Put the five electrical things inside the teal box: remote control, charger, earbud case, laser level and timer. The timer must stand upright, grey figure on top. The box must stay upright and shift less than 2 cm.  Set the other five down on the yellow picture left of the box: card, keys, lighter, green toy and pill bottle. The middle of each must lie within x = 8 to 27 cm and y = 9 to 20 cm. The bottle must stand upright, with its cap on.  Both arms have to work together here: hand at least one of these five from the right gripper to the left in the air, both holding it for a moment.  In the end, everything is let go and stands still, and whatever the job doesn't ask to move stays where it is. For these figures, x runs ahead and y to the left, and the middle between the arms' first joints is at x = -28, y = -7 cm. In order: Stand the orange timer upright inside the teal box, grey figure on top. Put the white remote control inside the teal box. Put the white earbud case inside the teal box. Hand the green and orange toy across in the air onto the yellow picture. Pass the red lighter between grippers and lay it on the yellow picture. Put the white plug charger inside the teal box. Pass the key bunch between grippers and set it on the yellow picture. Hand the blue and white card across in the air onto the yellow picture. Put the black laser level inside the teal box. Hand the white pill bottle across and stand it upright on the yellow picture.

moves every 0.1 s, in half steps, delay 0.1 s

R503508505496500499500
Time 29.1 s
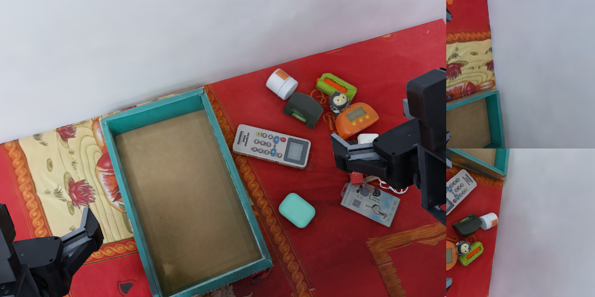C569 R546661323464560571589500545107e596653220 L441662290489559580599497516107e460654176

R507518512495500497500
R518542529485498492500
R527564542478496488500
R535578558475496486491e531500600
R537590560471496483491e556482615
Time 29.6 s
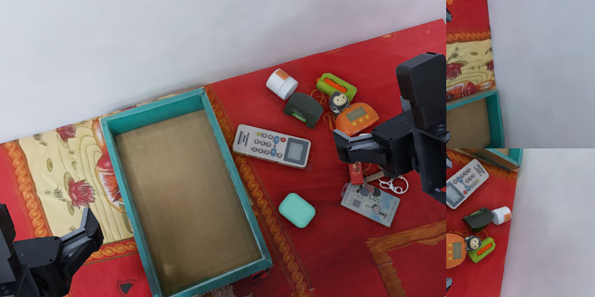C569 R550672329467571562588500547106e597654231 L441662290489559580599497516107e460654176

R543594562470498480488
R542594557471498483493
R523582541475496486494
R513570530479496487500
R504546517485498492500
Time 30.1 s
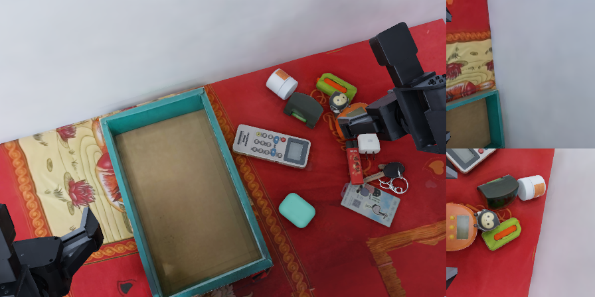C569 R558696341477589540586500550091e606649255 L441662290489559580599497516107e460654176

R502528509493500496500
R500512502e513490514
R500504500e514490510
R505502503
hold
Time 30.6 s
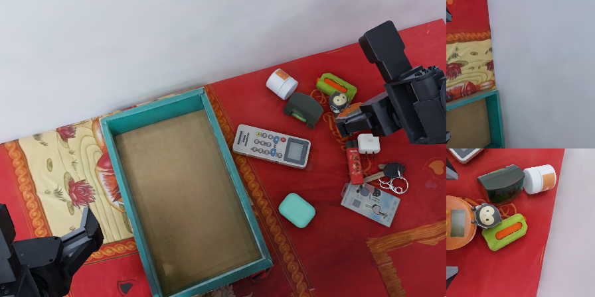C569 R558699342479590537586500550091e607647260 L441662290489559580599497516107e460654176

hold
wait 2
R502502500493502496500
R500502498487504493500
R500510502482506491500
R505522505479506487500
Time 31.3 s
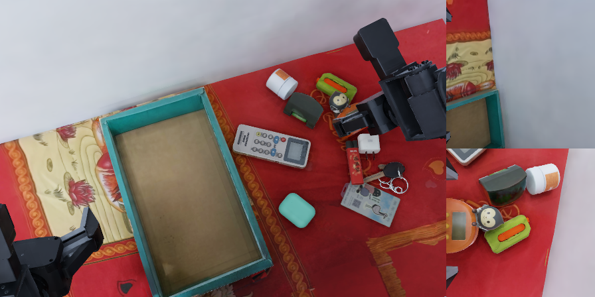C569 R557700342482593531587500549091e606645264 L441662290489559580599497516107e460654176

R502534507486504490500
R498540508493502496500
R500540502e519480517
R500534502e523476516
R508524500
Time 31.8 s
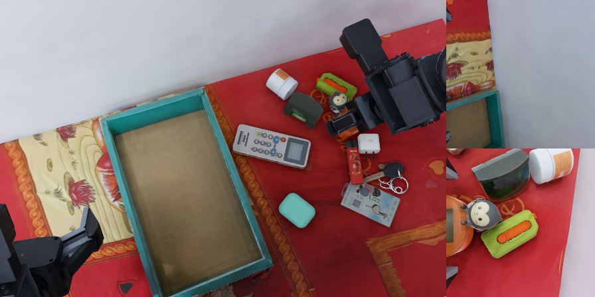C569 R557709343487596523589501546091e607641273 L441662290489559580599497516107e460654176

R502514499
R500504500500500500489
R500500500500500500489e516482512
R500500500500500500465e519478515
R506502501501500496471
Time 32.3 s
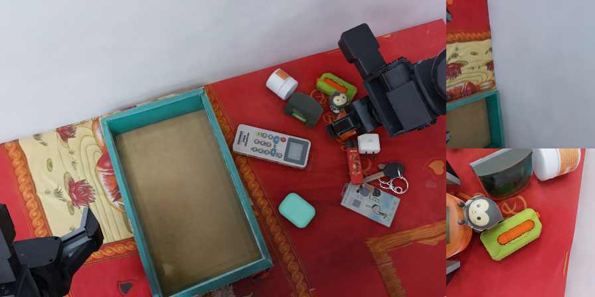C569 R557711343487597523589501546078e610638275 L441662290489559580599497516107e460654176

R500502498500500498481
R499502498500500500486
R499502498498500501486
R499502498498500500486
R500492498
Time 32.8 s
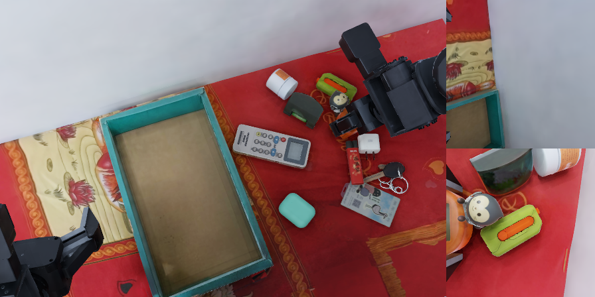C569 R558711344488597523589500546068e611636276 L441662290489559580599497516107e460654176

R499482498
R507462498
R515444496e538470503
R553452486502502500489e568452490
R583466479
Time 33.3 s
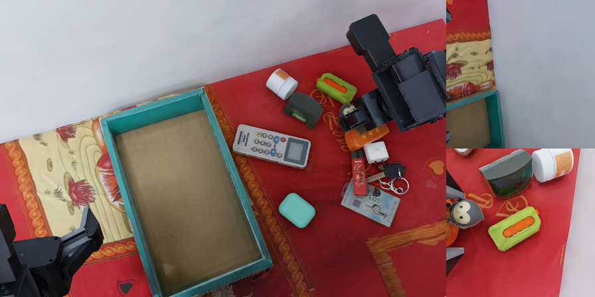C569 R560703342488597522589501545055e615633276 L441662290489559580599497516107e460654176

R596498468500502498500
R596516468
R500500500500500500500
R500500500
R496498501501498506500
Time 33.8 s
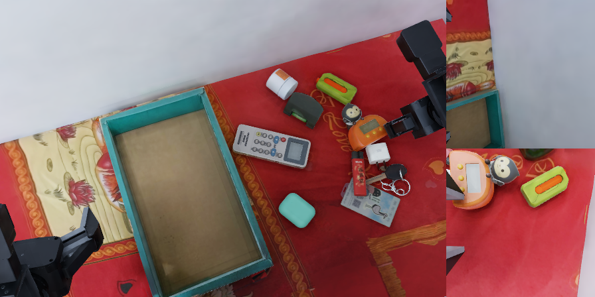C569 R575701338489597523590500544054e628625270 L441662290489559580599497516107e460654176

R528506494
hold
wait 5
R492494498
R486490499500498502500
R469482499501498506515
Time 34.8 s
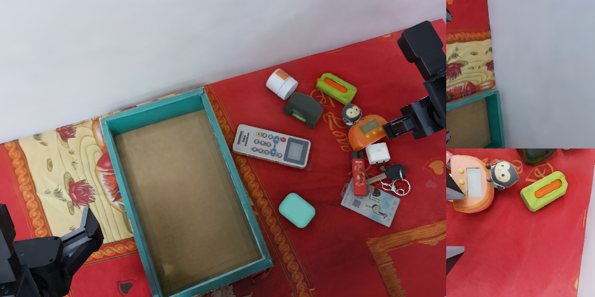C569 R576702338488597523590500544054e628625270 L441662290489559580599497516107e460654176

R457474500500496508515
R451480498495496505526e483500527
R452486501492496500518e472500540
R467500500479496487518
R475506500468496480510
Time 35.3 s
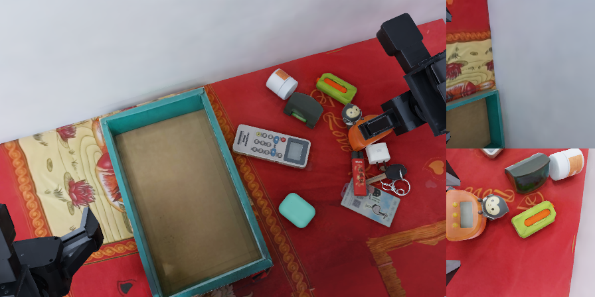C569 R566698336486598516588504547083e623625276 L441662290489559580599497516107e460654176

R482506506463498476506
R494506507460500472500e407458603
R500506508460500472500e400444599
R510502511464498471500
R508498510475498477500
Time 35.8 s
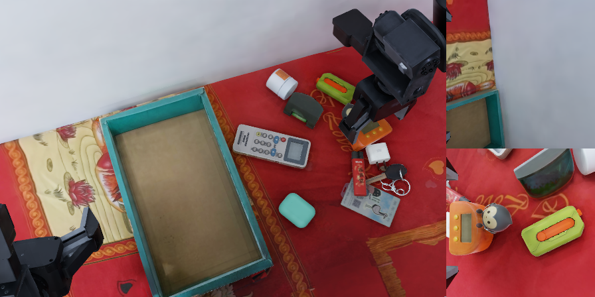C569 R562701334509597476588504547090e599619298 L441662290489559580599497516107e460654176

R513494515486498482500
R516496512495500488500
R512496511499498494500
R507500504
R503498503
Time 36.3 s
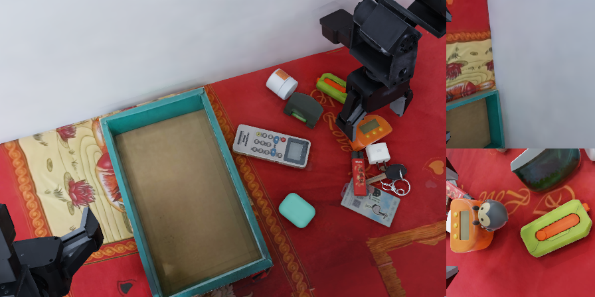C569 R563700335515594469588501548090e587610307 L441662290489559580599497516107e460654176

hold
hold
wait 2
R501506502
R502516500502502499500
R502530499
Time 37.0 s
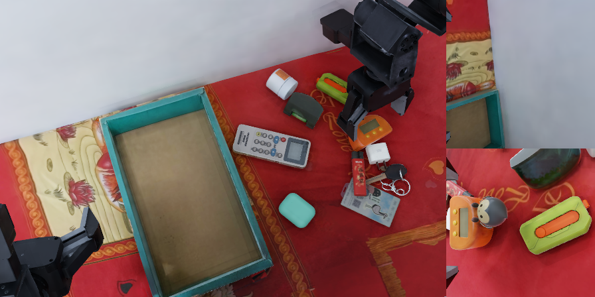C569 R564701336516594470588500548090e586610307 L441662290489559580599497516107e460654176

R503542495e483502502
R499540496e481498504
R508532500
R504522499
R502514499
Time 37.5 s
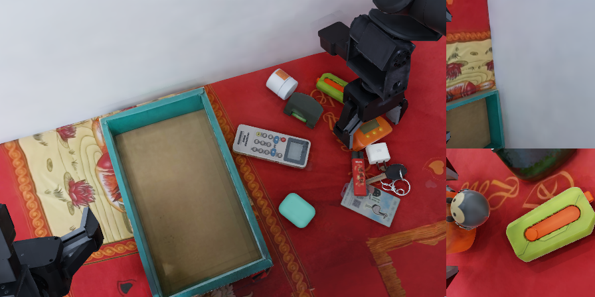C569 R564710335516594470588500547090e584611307 L441662290489559580599497516107e460654176

R500506498500500498489
R502502500500500498489
R500502500500500500465e494486507
R500504500500500500471e494484507
R507500504500498498481
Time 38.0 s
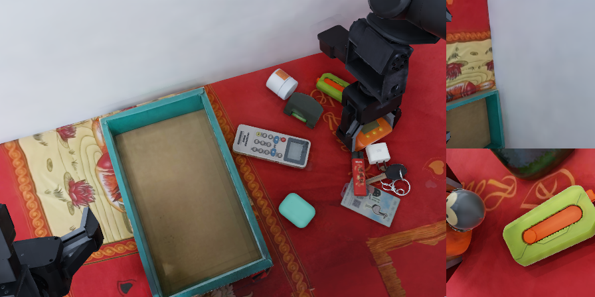C569 R564711335516594470588500547068e583610307 L441662290489559580599497516107e460654176

R502500500500500500486
R500500500500500500486
R500500500500500500486
hold
R500490500
R500482500
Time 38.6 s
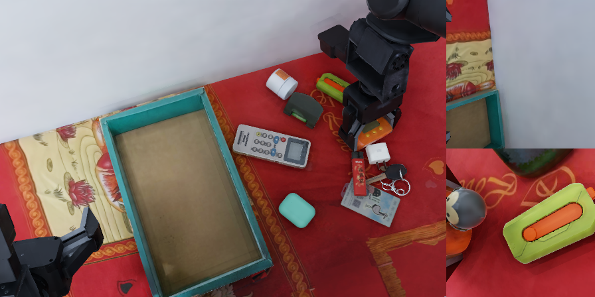C569 R564711335516594470588500547068e585609307 L441662290489559580599497516107e460654176

R493464502511500507490
R487452503521500515490
R482444500531500526490
R468444496540498530490e638460449
R443440488539496532490e609468448
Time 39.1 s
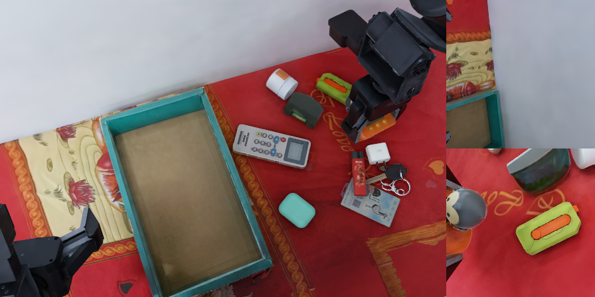C569 R562701336505599488588501547068e604604303 L441662290489559580599497516107e460654176

R428438484536496531490
R405442483527496523490
R396450481519496513490
R377458480517494508490
R375464482517494504490
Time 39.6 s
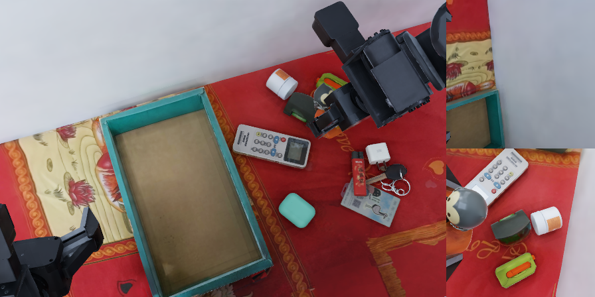C569 R541687333487598514587505550068e617601297 L441662290489559580599497516107e460654176

R370476483522494510490e446544520
R368482484529496515490e446556510
R370496483530496520490
R368502482533494525490
R371516487535496525490
